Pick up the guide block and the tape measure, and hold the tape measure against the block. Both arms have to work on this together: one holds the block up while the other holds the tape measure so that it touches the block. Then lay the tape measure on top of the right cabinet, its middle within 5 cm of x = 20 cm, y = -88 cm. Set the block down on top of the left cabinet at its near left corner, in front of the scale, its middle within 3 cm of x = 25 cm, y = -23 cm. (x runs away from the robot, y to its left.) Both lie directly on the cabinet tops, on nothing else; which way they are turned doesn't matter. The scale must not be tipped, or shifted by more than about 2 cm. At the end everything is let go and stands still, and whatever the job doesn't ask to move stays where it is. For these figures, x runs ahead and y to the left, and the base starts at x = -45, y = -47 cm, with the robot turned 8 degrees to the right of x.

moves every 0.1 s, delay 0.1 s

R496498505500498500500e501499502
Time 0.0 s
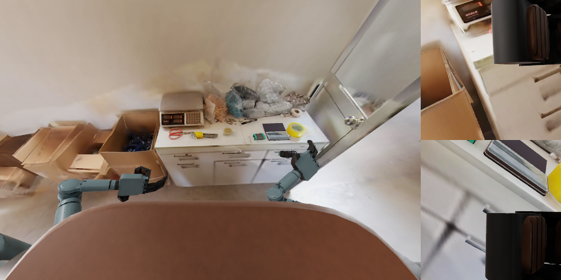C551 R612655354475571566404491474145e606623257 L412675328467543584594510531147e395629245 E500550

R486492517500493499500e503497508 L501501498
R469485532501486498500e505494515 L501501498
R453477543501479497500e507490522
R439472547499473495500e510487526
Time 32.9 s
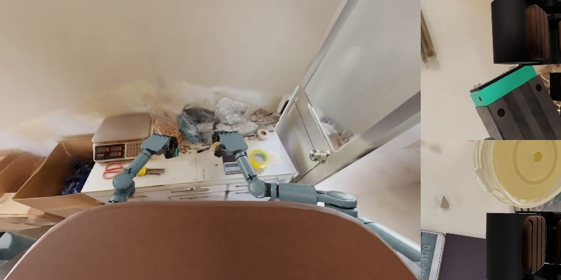C550 R508636352466594503490500400059e599605277 L438650351516598488489514598041e410622235 E500550

L415506464503491507490e491500458
L424500463503492509490e490498461
L435495465504494510490e491496466
L449492470504497510490e493496472
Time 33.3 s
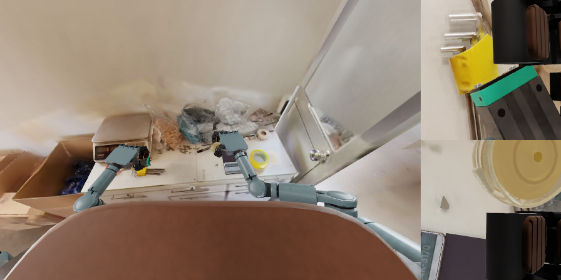C550 R508636352466594503490500400059e599605277 L405650336504600495476506597041e407622220 E500550

L464491477503498508490e494496480
L479494486502499505490e496497488
L492498495e498499495
hold
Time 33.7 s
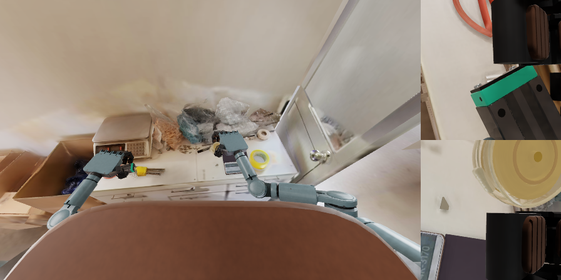C550 R508636352466594503490500400059e599605277 L395648329497600497474502597041e405621213 E500550

hold
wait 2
L495503500499499500490e498500500
L481512499498498500490e491501502
L461522498498497501490e482502504
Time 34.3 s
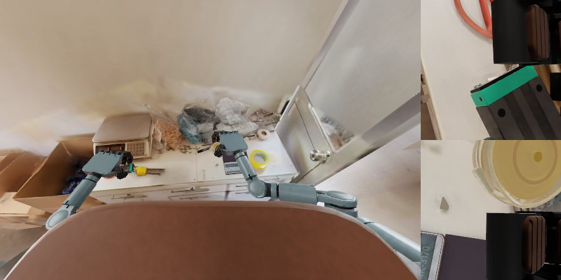C550 R508636352466594503490500400059e599605277 L392649329497600496473503596041e402621214 E500550

L443526497498495501490e476502507
L429526496499492501490e471501509
L420521494500489502490e469499510
L418516492500489502490e470498511
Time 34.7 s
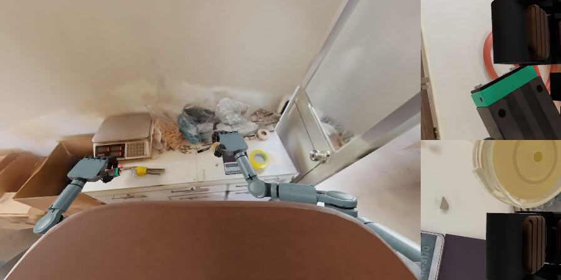C550 R508636352466594503490500400059e599605277 L362660327495600494462503592041e392621217 E500550

L425510491501489503490e474498511
L438503492502490503490e479497508
L463500495501494501490e487498505
L486499498e495499503
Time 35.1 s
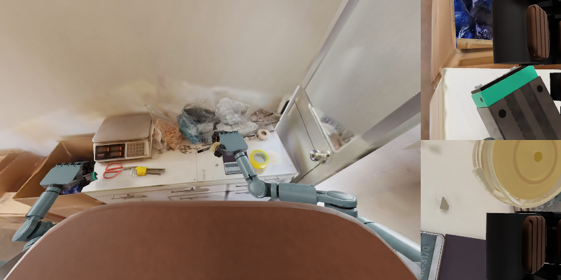C550 R508636352466594503490500400059e599605277 L336663324492599494449501586041e383620220 E500550

L497500500
hold
hold
hold
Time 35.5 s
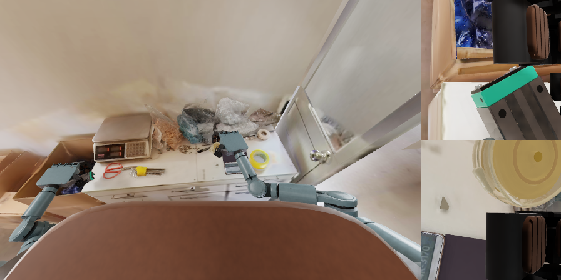C550 R508636352466594503490500400059e597605277 L336663324492600495449500586041e383620220 E500550

hold
R494511495499498496490e494500500
R480537483498494486490e480500500
R468558472498490477490e465499498
R466560468499488474490e458498496
R473546474502489476490e462497495
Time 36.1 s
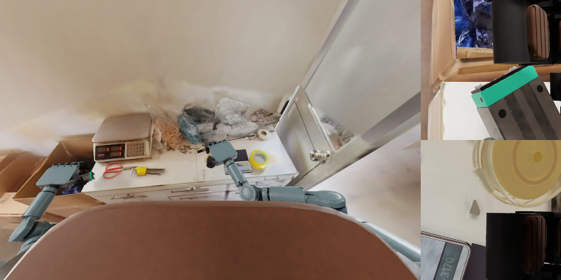C550 R498657342496600498503498400059e588605277 L336663324492600495449500586041e383620220 E500550

R484525485503493485490e476497496
R493509494501497495490e490499498
hold
hold
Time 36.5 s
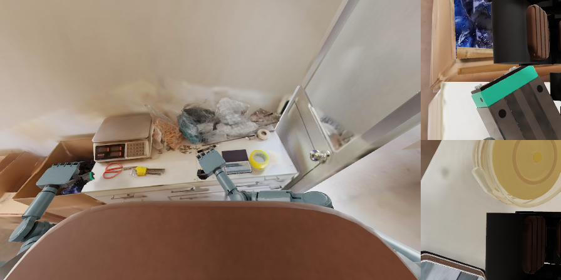C550 R493664338510600500510499400059e580604275 L336663324492600495449500586041e383621221 E500550

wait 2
R500504500 L501506499
R500508500 L502512498
R500510500 L503513498
R500506500 L502507499
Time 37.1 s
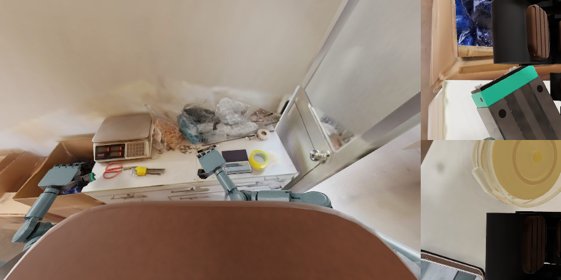C550 R494666339509600501509500400059e579604275 L336666323491599495449500586041e384621222 E500550

R500506500 L501508500
R500508501 L501512500
R500510500 L501513500
R500506500 L501508500
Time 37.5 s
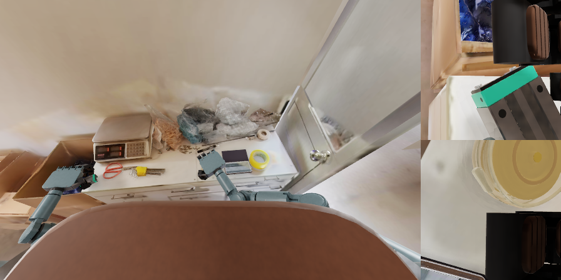C550 R494669340509600501509500400059e576605274 L336671323491599495450500586041e385622224 E500550

R500505500 L501506500
R500507500 L500508500
R500506499 L500505501
R500503500 L500503500
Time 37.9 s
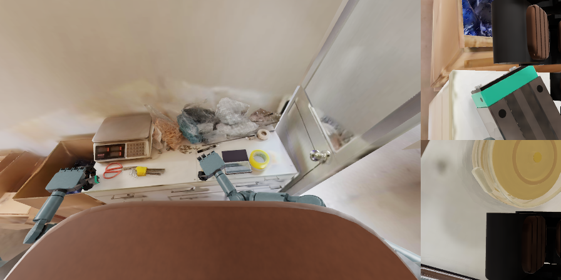C550 R494672339509600501509500400059e575605272 L336674323492600495449501586041e386622226 E500550

R500501500500500500540 L500501500500500500535
R500501500500500500540 L500500500500500500535
R500500500500500500528 L500500500500500500522
R500500500500500499509
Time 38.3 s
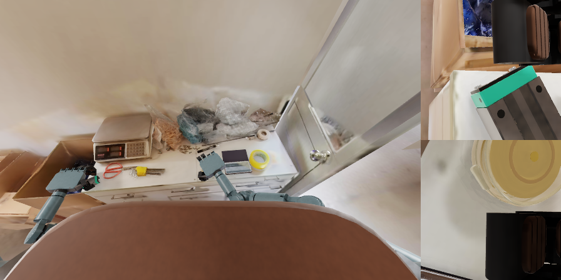C550 R494672340509600501509500400087e574605272 L336674323491599495450500586063e386622226 E500550

hold
hold
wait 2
R500492500 L500492500
R500483500 L500483500
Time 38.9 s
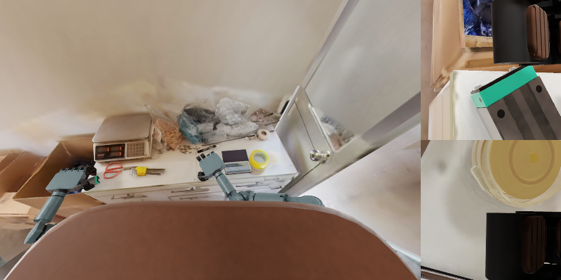C550 R493671338511599500510499400090e576605273 L337672324492600495449500586064e386622224 E500550

R499472496 L503472494
R501463495 L506464489
R500460494 L506461487
R500460495 L506461487
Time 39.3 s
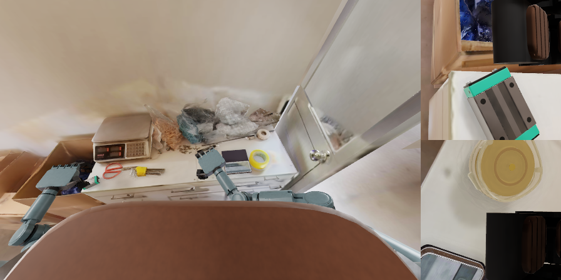C550 R493655336511599501510500400090e583604277 L339656320493600496449500586064e382618213 E500550

R500460495 L506462487
R500460494 L507462487
R500477496 L504478492
R499494499 L501495497
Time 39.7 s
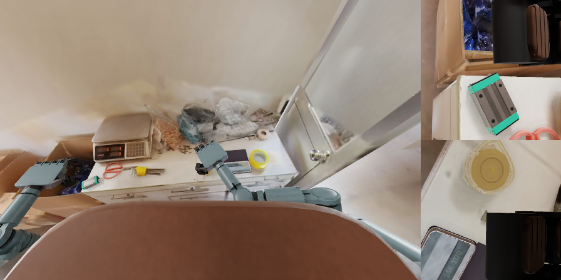C550 R493642335510600501510500400090e587603279 L341643316492600496449500586064e378614204 E500550

hold
hold
hold
hold
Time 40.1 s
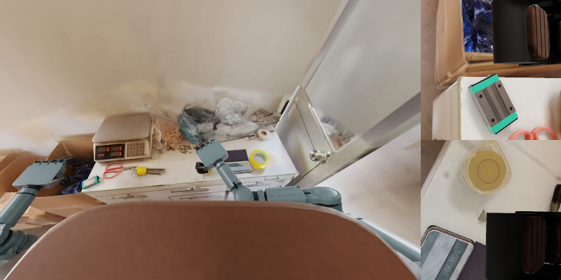C550 R494642335510600501510500400090e587603279 L341643316492600496450500586064e377613203 E500550

hold
hold
hold
hold
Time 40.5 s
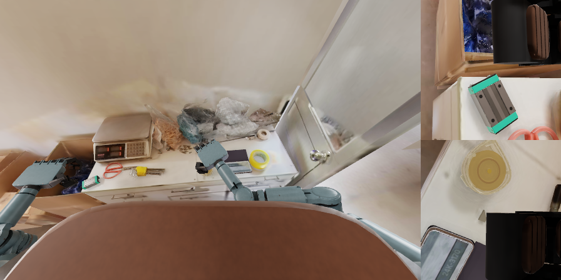C550 R494642335510600501509500400090e587603279 L341643316492600496450500586064e377613203 E500550

hold
hold
hold
hold
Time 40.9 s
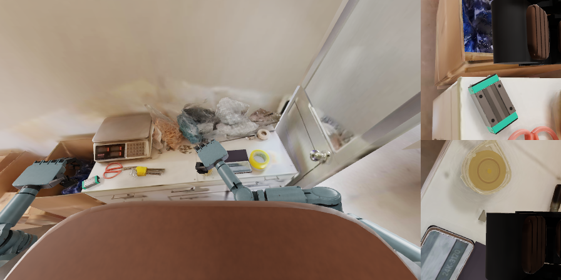C550 R494642335510600501509500400090e587603279 L341643316492600496450500586064e377613203 E500550

done
